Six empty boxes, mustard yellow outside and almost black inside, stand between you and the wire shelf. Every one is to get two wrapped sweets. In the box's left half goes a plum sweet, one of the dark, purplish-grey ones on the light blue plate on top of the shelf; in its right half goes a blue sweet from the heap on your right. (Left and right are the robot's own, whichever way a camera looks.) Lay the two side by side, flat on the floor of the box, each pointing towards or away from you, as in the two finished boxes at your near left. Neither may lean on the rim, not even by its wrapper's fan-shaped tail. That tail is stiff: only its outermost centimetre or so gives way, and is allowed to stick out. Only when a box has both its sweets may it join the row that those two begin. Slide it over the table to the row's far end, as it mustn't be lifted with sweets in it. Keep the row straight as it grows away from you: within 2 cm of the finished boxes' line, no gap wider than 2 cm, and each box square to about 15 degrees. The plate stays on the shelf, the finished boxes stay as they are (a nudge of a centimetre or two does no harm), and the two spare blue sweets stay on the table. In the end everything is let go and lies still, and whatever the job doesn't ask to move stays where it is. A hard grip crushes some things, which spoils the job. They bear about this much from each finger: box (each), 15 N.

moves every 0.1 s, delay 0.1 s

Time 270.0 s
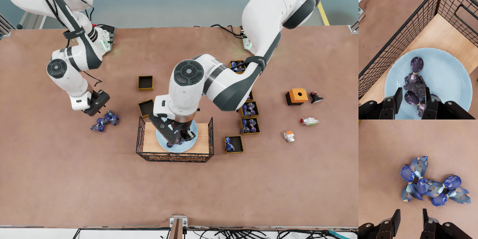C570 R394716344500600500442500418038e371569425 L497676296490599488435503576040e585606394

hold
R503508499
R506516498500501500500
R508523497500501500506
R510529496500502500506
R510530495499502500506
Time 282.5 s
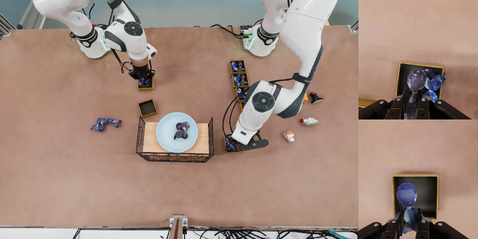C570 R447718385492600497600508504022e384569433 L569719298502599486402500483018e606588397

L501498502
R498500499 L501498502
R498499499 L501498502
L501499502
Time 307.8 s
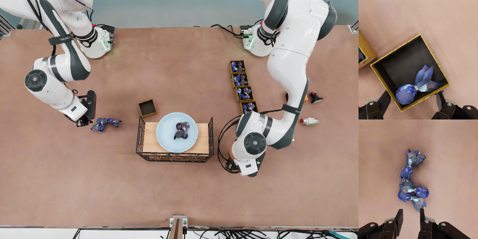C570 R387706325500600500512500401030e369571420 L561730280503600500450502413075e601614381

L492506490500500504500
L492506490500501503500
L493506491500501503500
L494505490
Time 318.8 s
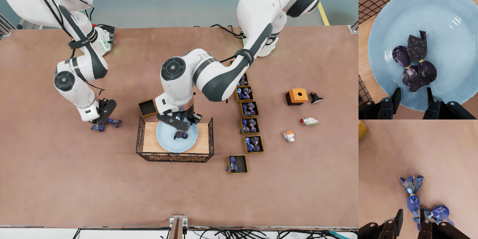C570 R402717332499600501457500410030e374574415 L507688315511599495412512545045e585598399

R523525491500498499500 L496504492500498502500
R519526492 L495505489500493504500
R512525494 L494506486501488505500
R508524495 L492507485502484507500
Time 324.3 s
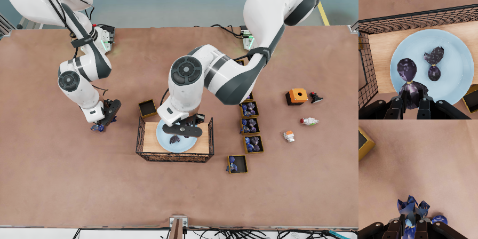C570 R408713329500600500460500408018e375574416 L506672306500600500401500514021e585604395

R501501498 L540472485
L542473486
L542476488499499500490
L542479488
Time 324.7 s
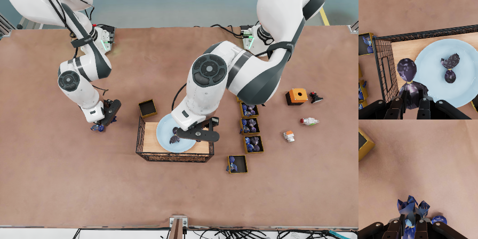C570 R408713329500600500460500408018e375574416 L517664299500600499401500514021e590600394

L532486494
L534489494
L537491492
L536493492
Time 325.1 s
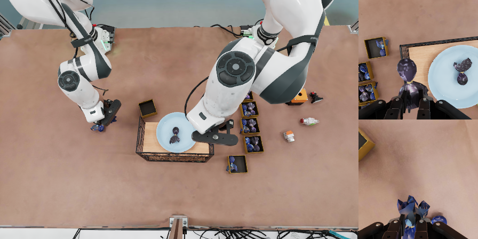C570 R408713329500600500460500408018e375574416 L527658295499600498401500513021e595597394

R506501507500504500490 L537496491
R513501515500509500490 L536499491
R522500525500515500490 L538509491
R528500535499519500490 L540518490499499499490
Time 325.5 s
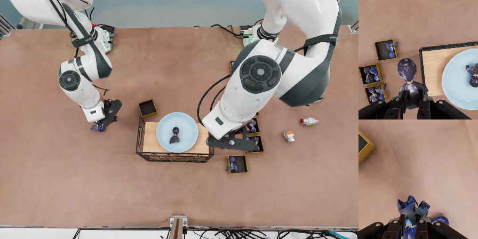C570 R410714330500600500457500410018e376574416 L537657291499600499401500514021e599595394

R524498533499517500490 L533519491
R521494533499516500490 L530526491
R517491532499517500490 L528531492
R517489532498518500490 L528536492
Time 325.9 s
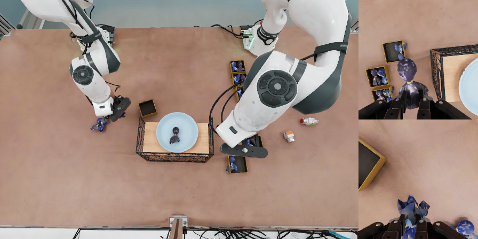C570 R419716338501600500443501418018e378573417 L546663288500600499401500513021e603593393

R512489526498514500490 L522528495
R513489525498513501490 L521530495498499500490
R513490524498513501490 L521532495497499500490
R516490524498515500490 L522537494497499500490
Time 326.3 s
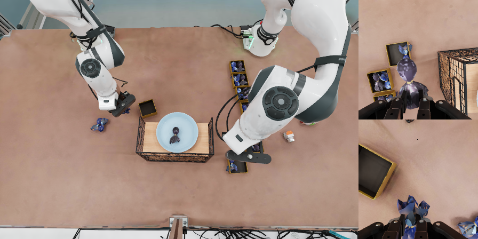C570 R425715344501600500433501426018e379572420 L552673285500600499401501512021e605593393

R512491520498512500490 L519530496
R511492517499510501490 L519532495
R510492514499510501490 L519535494
R511492513499511501490 L519541492497499501490
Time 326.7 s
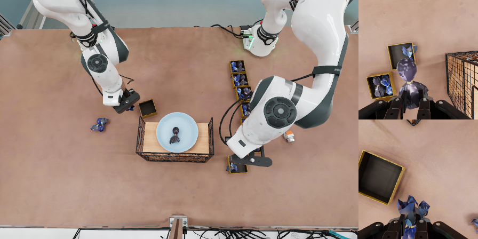C570 R430715347501600499426501433018e381572422 L557683284501600499401501512021e607593392

R509492511498509501490 L515534492
R514494508498511501490 L515538491
R519496504498513501490 L515540490
R524498502498515501490 L516545489
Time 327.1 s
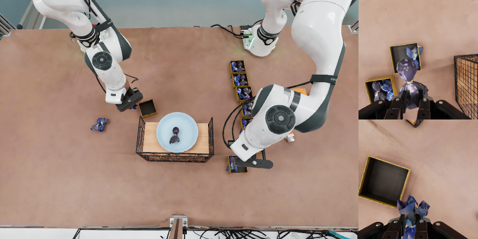C570 R435715350502600499420501440018e382572422 L562693283500600498401501511021e608595391

R520499500498512501490 L513537490
R521504496499512501490 L513538490
R520507492499512501490 L512535490497500500490
R520509490499512501490 L512533490497500500490
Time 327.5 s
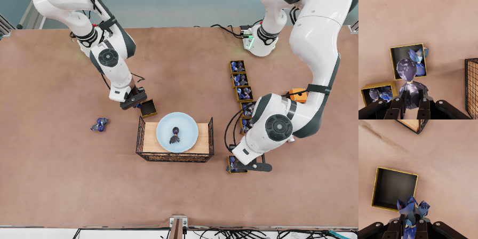C570 R441714351503600498413501450018e384572422 L565704282500600498401500510021e609598388

R519510489499511502490 L512531491497500499490
R516509491499510502490 L511526491497501499490
R513508491499508502490 L509521491497501499490
R509507491498507503490 L508518492497501499490
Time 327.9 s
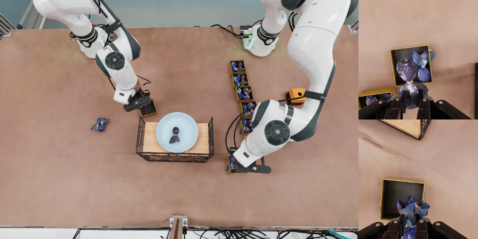C570 R447716349504600498409503459018e387575419 L568712281499600498400500509021e610601386

R507505491498506503490 L508515492497501499490
R506504491498506503490 L508514492497501499490
R505504491498505503490 L508514492497501499490
R504504491498505503490 L508514492497501499490
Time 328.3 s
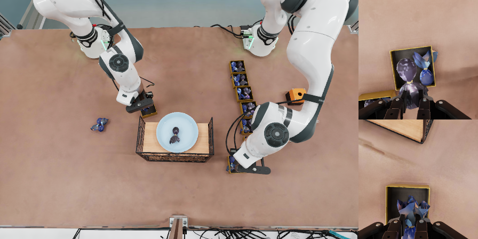C570 R450717348504600498407503464018e388576417 L569715280499600498400499509021e610602385

R503504492498505503490 L507514492497501499490
R501504493498504503490 L506511493497501499490
R499503494498503503490 L505509493497501499490
R498502495498502503490 L505506493497501499490
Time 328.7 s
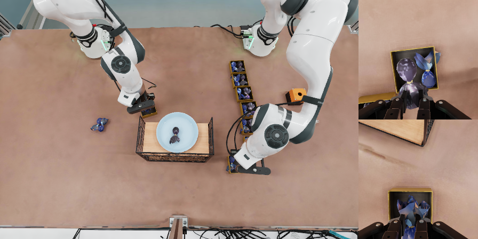C570 R452718347504600498406503467018e390577416 L570718280499600498400499509021e610603384

R497501495498502503490 L505505493497501499490
R497501495498501503490 L505505493497501499490
R497501496498501503490 L505505493497501499490
R497501496498501503490 L504505495497501498490
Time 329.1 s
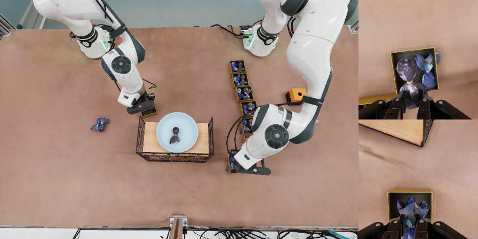C570 R452718346504600498405503468018e390577416 L570718279499600497400499509021e610604384

R498501498 L503504497498501498490
L502502499
hold
hold
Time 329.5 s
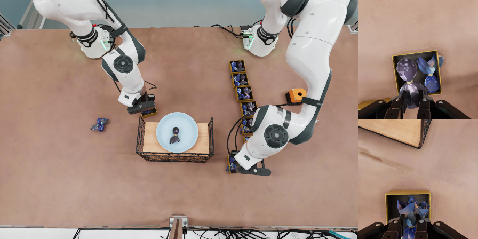C570 R452718346502600496405500468018e390578416 L571719278500600496400500510021e610604384

hold
hold
hold
hold
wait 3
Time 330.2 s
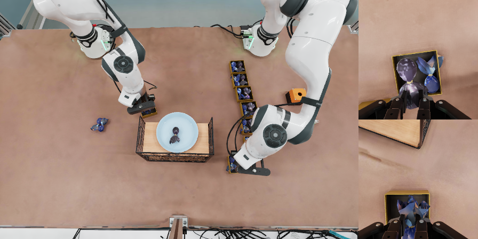C570 R452719346501600496405500468018e390578416 L571719278500600495401501511021e610604384

R500505501
R501511501
R501515501 L500505500500501500490
R502518501 L499512499500503500490
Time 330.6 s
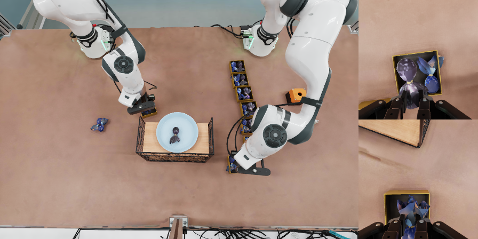C570 R451719346501600497405500468018e391578416 L571719278500600495400501510021e610604384

R502519499 L499517499500503500490
R502518498 L498522499
R501517496 L500525499
R499516495 L501526498
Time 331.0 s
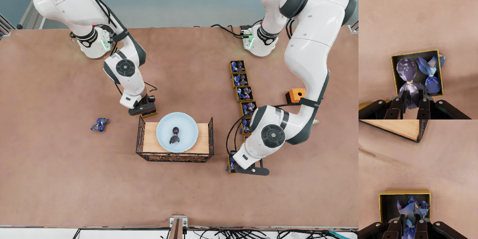C570 R451724347500600497405499468018e392580413 L571722278501600495401501511021e610605383

R498515495 L503524498
R497515495 L504523498
R499511496 L503516498
R500507496 L501511498
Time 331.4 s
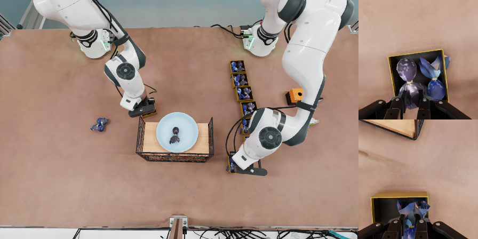C570 R449728346500600497405499468018e393582412 L572728278501600495401502511021e609608382

R502503497 L500507498
R502501497 L499505498
R502501497 L499504498
R502501497 L499505498
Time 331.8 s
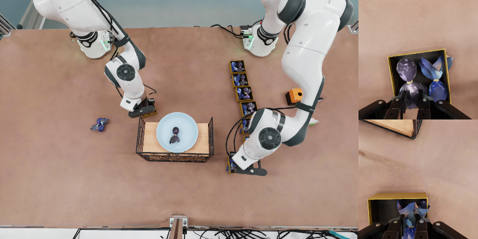C570 R449730346500600497405499469018e394582411 L572729278501600495401502511021e609608382

R501501498 L499505498
L500504498
R499501500500499500514 L500503498500501501514
R499501500500499500508 L500501498
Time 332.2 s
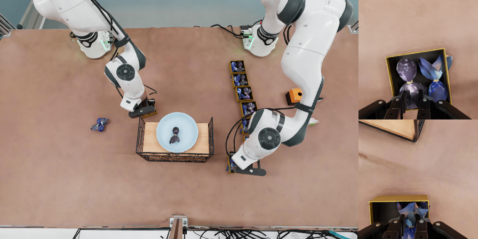C570 R450730345501600496405500469018e394583411 L572730278501600495401502512021e609609381

R499500501500499500508 L500499498
L499499498500500501496
L499499499500500500495
L498499499500500500495
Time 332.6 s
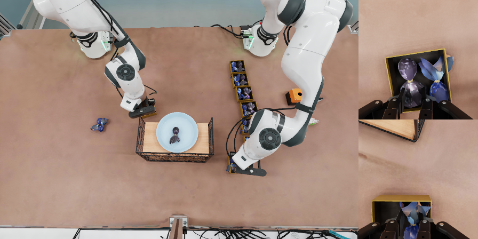C570 R450730345501600496405500468026e394583411 L573730278501600495401501513026e610609381

L498499499
L498499500
hold
hold
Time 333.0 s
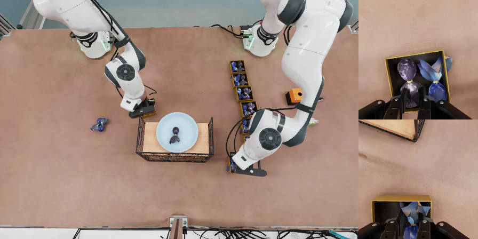C570 R450730345501600496405500468026e394583411 L572730278501600494401501513023e610609381

hold
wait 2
R499494500 L500495501
R499488500 L500490501
R499480500 L501481501
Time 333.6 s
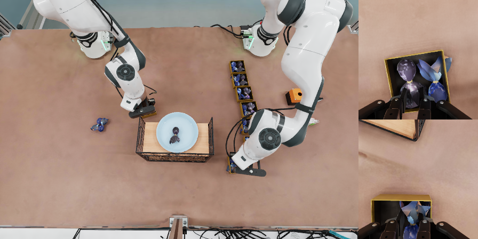C570 R450730345501600496405500468026e394582411 L572730278500600494401501513023e610609381

R499472500 L502474502
R497466507 L503470509
R494464514 L505467517
R492465521 L506467523
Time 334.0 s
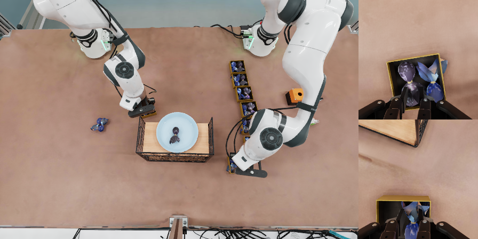C570 R450725344502600495406500467026e392581413 L571725276500600494401501513023e610608382

R491467525 L507470529
R493475522 L508478528
R494482517 L508485525
R496489513503502500500 L507491521
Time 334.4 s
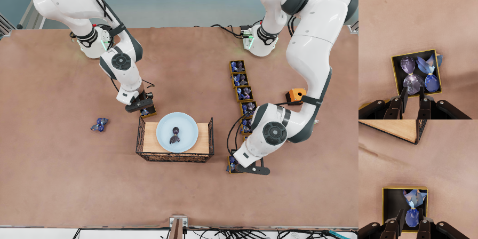C570 R449718348501600494406499466026e389576418 L571719279500600493401501514023e610602385

R498493510503502500500 L506494517
R499494509503502500500 L505496515
R500493508502502500500 L503499513
R501493507502502499500 L501502510
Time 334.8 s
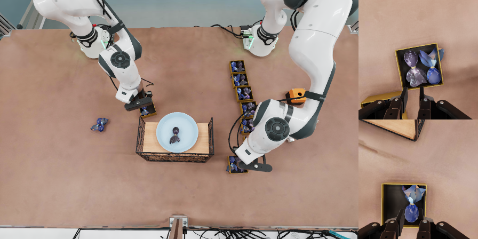C570 R448718349500600495406499466026e388575419 L573716281501600494401502514023e611599387

R501493505 L499503506
R500495504 L498503501
R499498502 L497502497
L498501496
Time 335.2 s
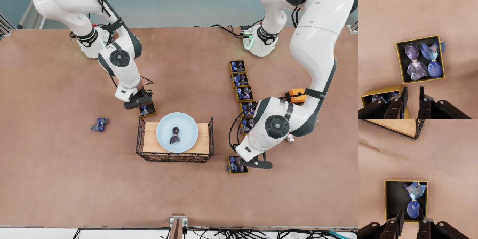C570 R448716350501600496405500468026e388574420 L573716284502600495401502513023e612597388

L498501496
R501502499 L498501497
R501501499 L499502497
R502501498 L499502497
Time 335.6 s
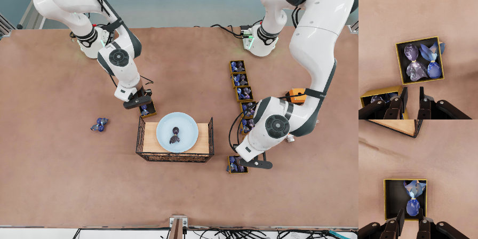C570 R448716351501600496405500468026e387574421 L573716284501600495401502513023e612597388

R502501498 L499502497
R502501498 L499502497
R502501498 L499502497
R502501498 L499502497
R502501498 L499502497
R502501498 L499501497
R502501498 L499501497
R502501498 L500501498
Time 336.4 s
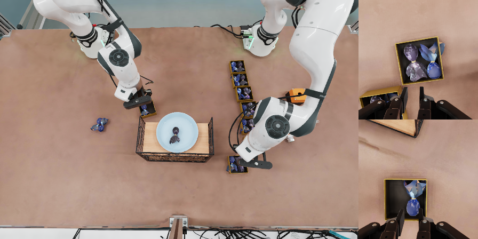C570 R448716351501600497405500468026e387574421 L573717284501600495401501512023e612597388

R502501498
R501501499
R501502499
R501502499
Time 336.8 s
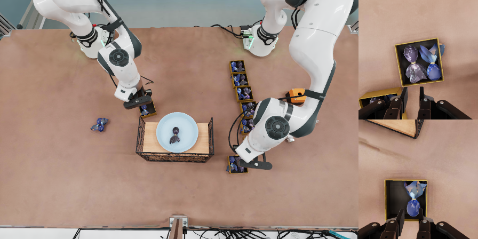C570 R448716351501600496405500468026e387574421 L573717283501600495401501512023e611598387

R501502500
R501502500 L497499499501493501500
R500502500 L494499497501486502500
R500502500 L492500495501479502500
R500502500 L492501495501475502500
L491502495502473501500
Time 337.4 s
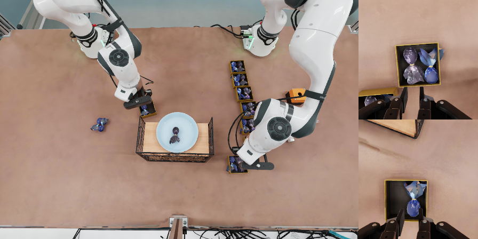C570 R448716351501600496405500468026e387574421 L571716282498600495400498500023e611599387

L490502496502472501500
L490502495503472501500
L490501495503472501500
L491501495503473501500
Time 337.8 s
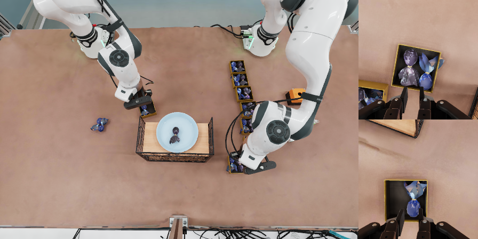C570 R448716351501600496405500468026e387574420 L568717280496600495404495474023e609601386

L491501495503473501500
L491501495503472501505
L491501495503472501505
L491501495504472500506
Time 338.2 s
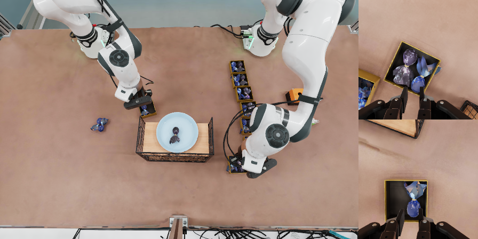C570 R448716350501600496405500468026e387574420 L565717278494600496414492450025e607604385

L491501495504472500500
L491501495504472500500
L491501495504472501500
L491502495504473501500
